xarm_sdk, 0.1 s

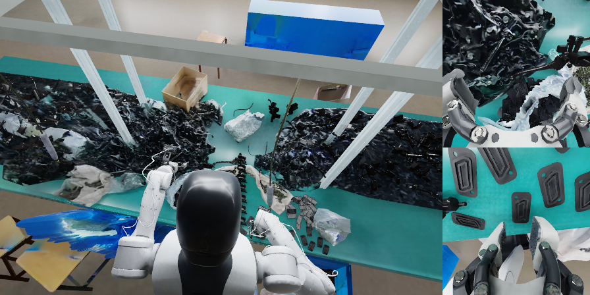R 230 -246 33, 2 1 -100, -31 -95 -1, 34. L 554 243 223, 79 -12 -60, -15 -99 0, 120. Camera -102 -49 1362, 56 3 -83, 7 -100 1
right.set_servo_cartesian([229.8, -246.2, 32.9, -179.2, -0.8, -18.1])
right.set_gripper_position(244)
left.set_servo_cartesian([553.5, 242.5, 223.3, 179.8, -53.4, -8.5])
left.set_gripper_position(850)

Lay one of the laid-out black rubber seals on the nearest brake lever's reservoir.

right.set_servo_cartesian([230.8, -247.3, 29.0, -179.7, -0.1, -18.8])
right.set_gripper_position(235)
